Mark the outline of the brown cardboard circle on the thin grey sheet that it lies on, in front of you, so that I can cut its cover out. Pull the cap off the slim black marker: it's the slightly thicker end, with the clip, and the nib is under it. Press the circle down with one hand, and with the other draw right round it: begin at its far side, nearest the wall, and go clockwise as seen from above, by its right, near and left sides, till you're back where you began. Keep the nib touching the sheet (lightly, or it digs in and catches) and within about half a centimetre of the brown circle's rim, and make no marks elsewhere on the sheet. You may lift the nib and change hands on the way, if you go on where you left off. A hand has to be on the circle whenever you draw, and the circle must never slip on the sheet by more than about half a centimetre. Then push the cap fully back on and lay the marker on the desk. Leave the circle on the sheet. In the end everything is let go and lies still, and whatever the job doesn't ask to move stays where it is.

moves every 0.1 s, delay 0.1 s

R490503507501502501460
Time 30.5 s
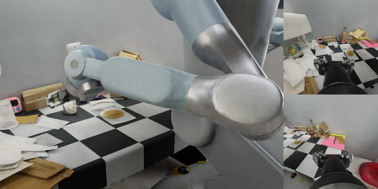C520 R569590578434561544556502583104e655547461 L443590474467559573590495544104e546551373

R481506514503504503460
R473508518504504505460e498513516
R472511520503505505460e502512521
R474512517502503503469
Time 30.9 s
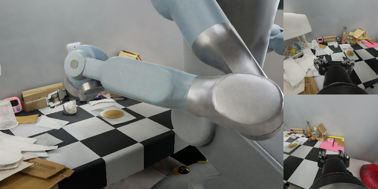C520 R562592584434556551561500579058e652552465 L443590474467559573590495544104e546551373

R473511517503503504481
R473511521504505504493
R475512518503505504500e495514519
R475513519503504505500e499511523
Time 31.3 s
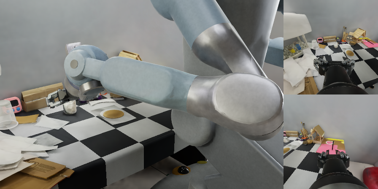C520 R552597592435550558566499575034e648560471 L443590474467559573590495544104e546551373

R475517519503504504500
R477516518503504503500
R479514517503504503500e489514518
R482513517502504503500e494510519
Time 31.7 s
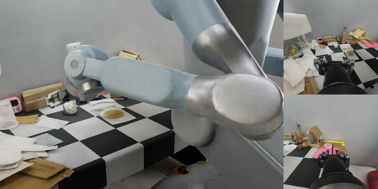C520 R543602600436543564571499571033e644566478 L443590474467559573590495544104e546551373

R484513513502502503500
R487510511502502502500
R491510509501502501500
R492507507e502502514
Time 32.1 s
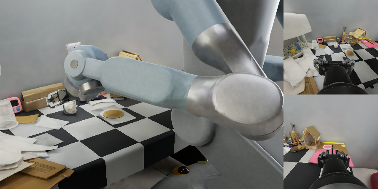C520 R537606606438539568573499568033e641570483 L443590474467559573590495544104e546551373

R494506506e506500516
R495505504
R495504503
R496503504500501501500
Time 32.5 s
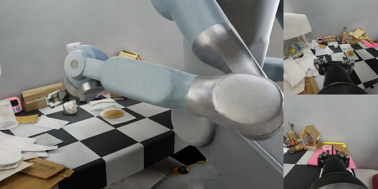C520 R535608608438538568574500568033e641571488 L443590474467559573590495544104e546551373

R496503504
R496504503e504499511
R497503503e507498512
R498502501
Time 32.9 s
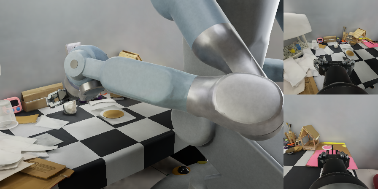C520 R534609609438538569575500567033e641571490 L443590474467559573590495544104e546551373

hold
hold
hold
R498501502500500500493
R497502504500500500493
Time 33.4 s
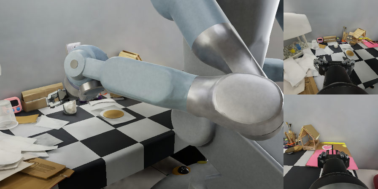C520 R533609610438538569574500567033e641571491 L443590474467559573590495544104e546551373

R497502505500500500495
R498502503
R498502502
R497503503
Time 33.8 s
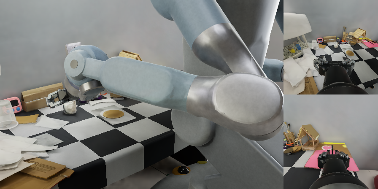C520 R532610611438537569574500567027e640572493 L443590474467559573590495544104e546551373

R497503504e501500509
R498502502e503499508
R498502502
R497503503
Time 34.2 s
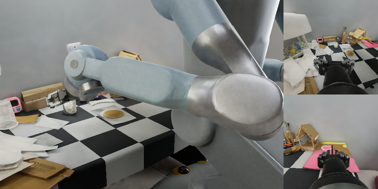C520 R531611612438538569574500567027e641572495 L443590474467559573590495544104e546551373

R497503504
R498502502
R498502502
R497503503
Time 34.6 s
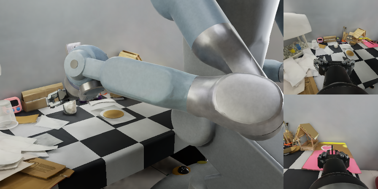C520 R531612613438538569574500567027e640572496 L443590474467559573590495544104e546551373

R497504504
R498503502
R498503501
R497504502
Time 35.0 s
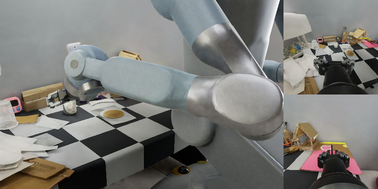C520 R530613615438538569575500567027e639573497 L443590474467559573590495544104e546551373

R497504502
R498503501
R498504501
R498505501
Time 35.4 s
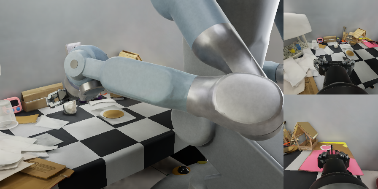C520 R529614616438538569575500567027e638574498 L443590474467559573590495544104e546551373

R497506501
R498504500
R498502499
R499502499
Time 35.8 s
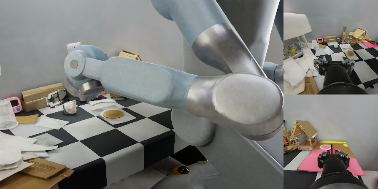C520 R529616616438538569575500567027e637574499 L443590474467559573590495544104e546551373

R499503499e502499503
R499504499e502499503
R500504500
R500504500
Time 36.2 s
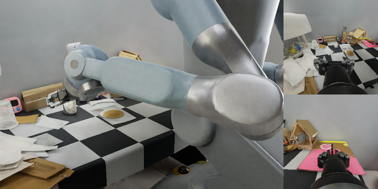C520 R529617616438538569574500567027e638574499 L443590474467559573590495544104e546551373

R500503500
R499503500
R499504500
R500505499
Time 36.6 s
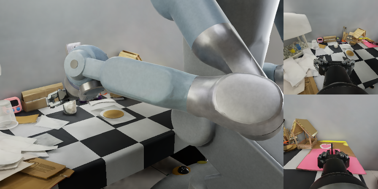C520 R529618616438537569574500567027e638574499 L443590474467559573590495544104e546551373

R500500500
hold
hold
hold
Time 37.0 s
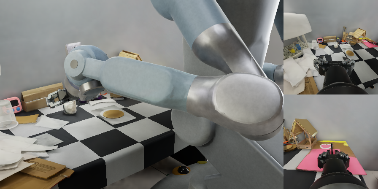C520 R529618617438537569574500567027e637574500 L443590474467559573590495544104e546551373

hold
hold
R500500500500500501474
R500500500501500501474
R501500500501500500484
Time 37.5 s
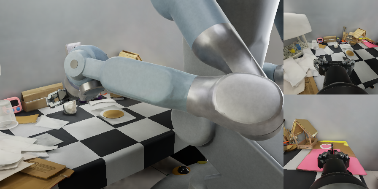C520 R529618616438537569574501567013e637574500 L443590474467559573590495544104e546551373

R500501500500500500494
R500501500500500500494
R500501500500500500494
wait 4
R501492498 L503501504500504500460
R503484497 L506503508501508500460
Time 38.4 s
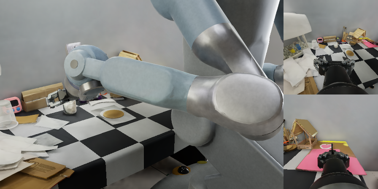C520 R529618616438537569574500567008e638573499 L443590474468559574590495543100e545551372

R506477491500496500494 L508505512501511500460e471487478
R509474487501491501494 L510507514501514500460e464486476
R512477479501487500494 L512509512500514500469
R513481472501486500494 L510509511501512500481
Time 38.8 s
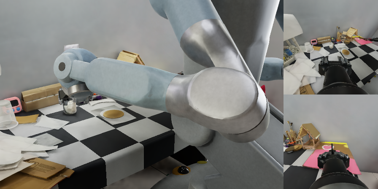C520 R532611611432538563568501573008e645569499 L447591479481558579596495527045e534548365

R510484474501488500494 L507505510501509500494
R506489472501488500494 L507505509501509500500e474495492
R503490467501486501494 L508505511501511500500e470494492
R503493470501488500494 L508507508500510500500
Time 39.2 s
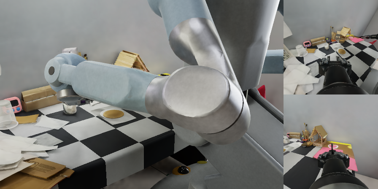C520 R535607600421537549553501585008e656559499 L451593484493556582599495512033e525547363

R500495470501488500494 L507505510501510500500
R495494465501486501494 L509505511501511500500
R495496470500488500494 L506505509501509500500
R492496471500488500494 L507505509501509500500
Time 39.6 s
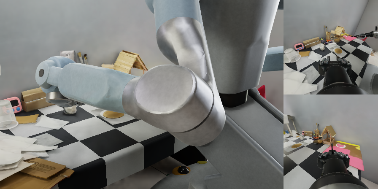C520 R535606587414537534537500593008e663553500 L454595488505555583600495497033e515546362

R489496467501486501494e504494507 L509505510501511500500
R490498469500487500494e503496506 L508505510500510500500
R488500470500488500494 L507505509500510500500
R485499468501486500494 L509505510501511500500
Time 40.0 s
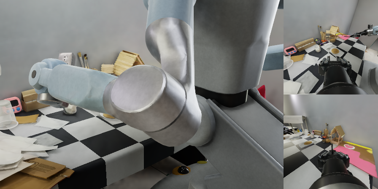C520 R531606574409537518520501598008e665550503 L458597491517555582598495483033e505547363

R486499471501487501494 L506505509501509501500
R485499474501488500494 L507505509501509500500
R483500469500486500494 L510505510501511500500
R484498473500487501494 L507504509501510500500
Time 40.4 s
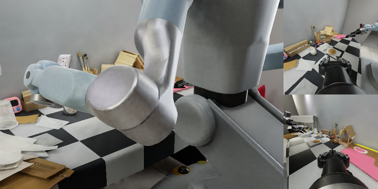C520 R526606562407538501501500600008e664550509 L462599495529553579595496469033e496548365

R483500475500488500494 L507504509501510500500
R480500472501486500494 L509505510501510500500
R481499475501487501494 L508505509501509500500
R481499476501488501494 L508505509501510501500
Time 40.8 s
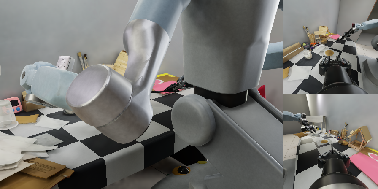C520 R519607551409537484483500599008e661553517 L465600499540552575589496455033e487549369

R479500473500486500494 L508505510501511501500
R480499476500487500494 L508504509501509500500
R478500478501488501494e478517514 L508505508501509500500
R476501474500487501494e473520514 L510505509501511500500
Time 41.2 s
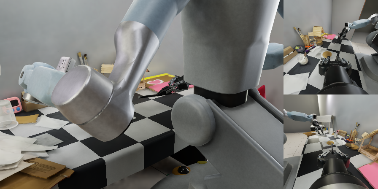C520 R511608541413538468465500594008e654558524 L469602502550551570582498443033e479550374

R478499478500488501494 L507504509501510500500e477499514
R480499482501489500494 L506504508501509501500e478496513
R482500483501490500494 L506504506500508501500
R483499485500491501494 L506503505500507500500
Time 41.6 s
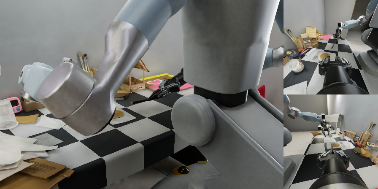C520 R503608532420538454450500587008e645564529 L473604505559551563573499432033e471551380

R487500488500493500494 L504502505501505500500
R489499491500494500494 L503502505501504500500e487494506
R491499492500495500494 L503502503500503500500e485491504
R493499495501497500494 L501503501500503501500
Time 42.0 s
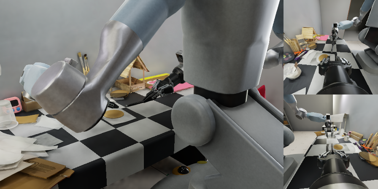C520 R498609527425537446442501581008e637567533 L475604507564550559568499427033e467551384

R494499495500497501494 L503501502
R495499495500497501494 L502501502500502500500
R495499495500497500494 L502501502e489493504
R496499495 L501501502500502500500e487491503
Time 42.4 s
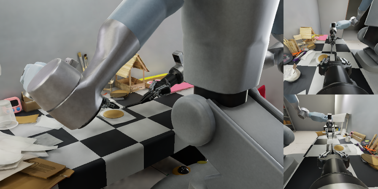C520 R496609525427537443439501579008e634569534 L476605508565550557566500425033e465550385

R495499496501498501494 L501502500
R497499497 L501501501500502500500
R498498498
R499498499 Le496496501
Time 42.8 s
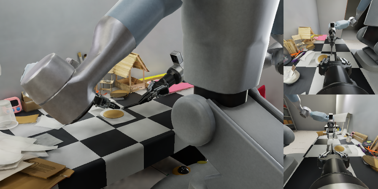C520 R494609524428538442437500578008e632569535 L476605508567550555564499423033e462548386

R499498499 Le497496499
R499498499
hold
hold
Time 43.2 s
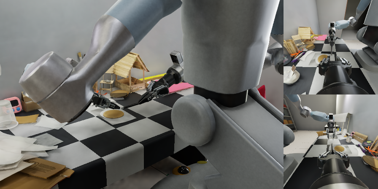C520 R494609524428538442437500578008e632569535 L476605508567550555564500423033e461548386

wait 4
L509504511
L517507519
L521506520
L512503511
L509503509
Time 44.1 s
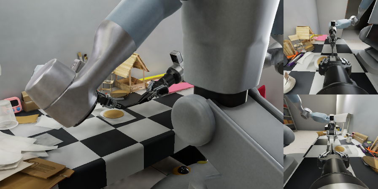C520 R494609524428537442437500578008e632569535 L482608514567550555564500423033e462552390

L509505509
L511505509
L509505507
L507503506
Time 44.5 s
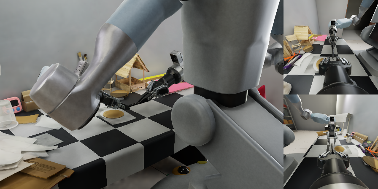C520 R494609524428537442437500578008e632569535 L485610517567550555564500423033e463554392

L506503505e498500503
L505503505e498500502
L505503503
L504502504
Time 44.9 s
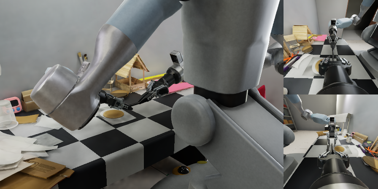C520 R494609524428537442437500578008e632569535 L487611519567550555564500423033e463555393

L504502504
L502501502500500500467
L501501500500500500467
L500501500500500500478
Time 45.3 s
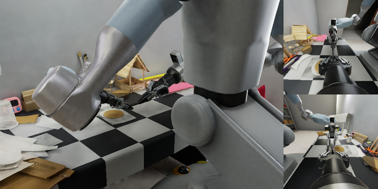C520 R494609524428537442437500578008e632569535 L488611520567550555564500423016e463556394

L500501501500499500491
L500501501500499500491
L500501500500500500491
L499500500
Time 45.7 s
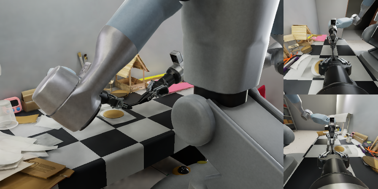C520 R494609524428538442437499578008e632569535 L489611520567550555564500423010e463556394

L499500501
L500500501
L500500500
R503500503 L500500500
R506500507
R511500511
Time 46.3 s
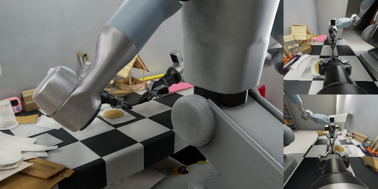C520 R495608524428537441437500577008e632569535 L489611520567550555563500423010e463556394

R514501515 L497502499
R515503516 L496503499
R512502512 L498501499
R510501509
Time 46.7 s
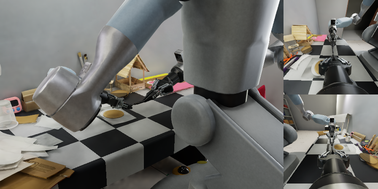C520 R499608528428537441437500577008e635567536 L489611521567550555564500423010e463556394

R508501508
R505501506
R504502506
R505502506
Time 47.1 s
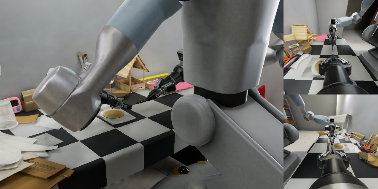C520 R502608530428537441436500577008e637566537 L488612520567550555564500423010e463556394

R506502507
R505502507
R505502507
R504502506
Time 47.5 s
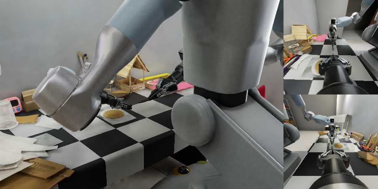C520 R504608532428537441436500577008e638565537 L488612520567550555564500423010e463556394

R503503505
R501502504
R501502503
R501502503
R501502503
R501502503
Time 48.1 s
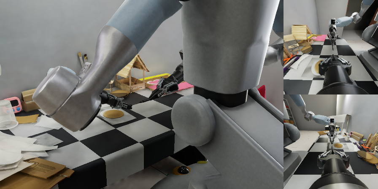C520 R504608532428537441436500577008e638565537 L488612520567550555564500423010e463556394

R500501502
hold
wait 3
R498497505503497498494 L498500500
R496494509507494497494 L495499499500499500491
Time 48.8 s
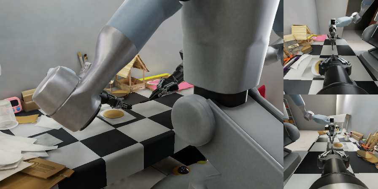C520 R504609533429538441436500577008e637564539 L488611520567550555564500423010e463556394

R490488513511490497494 L490499499500498500491
R487487511513488496494 L488500498
R483486512514488496494 L489501497500498500491
R482487510514488496494 L488500498500497500491
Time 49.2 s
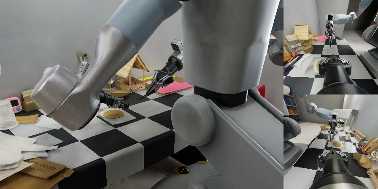C520 R501606539440552440426493567008e629562549 L485611520566550556565500424010e463555394

R480489508514488495494e465484538 L488501498
R479491507514488495494e463480539 L488501498499498500491
R481494506514487495494 L488501499
R480494505514488495494 L487500500500498501491
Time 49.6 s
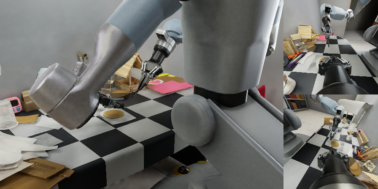C520 R494602542454568443415486552008e615557563 L481610520565550558567499426010e462554393

R478494503514488495494e457477528 L487501500
R478494501513488495494e456471529 L488501500500498500491
R479497501514488494494 L488502500500497500491
R479498500514488494494 L487501501
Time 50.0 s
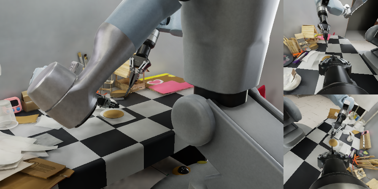C520 R485600544469582452407484534008e598548573 L476610520563550560569500427010e462554393

R478497497514488495494e453471515 L488502501500498500491
R479499497514488494494e453465514 L488502503
R480499497515488494494 L489503504500498500491
R480500496514488494494 L489503504500497500491
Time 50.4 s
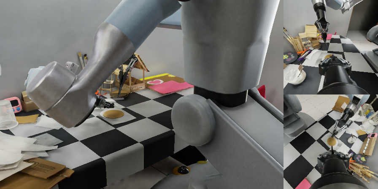C520 R476599543483592466402487514008e579538578 L471610521561550561571500429010e461554394

R481501493514488494494 L490503504
R481502492514488494494e452464497 L489503506
R482502490513488495494e454460496 L491504507500498500491
R485502495513490495494 L493505506
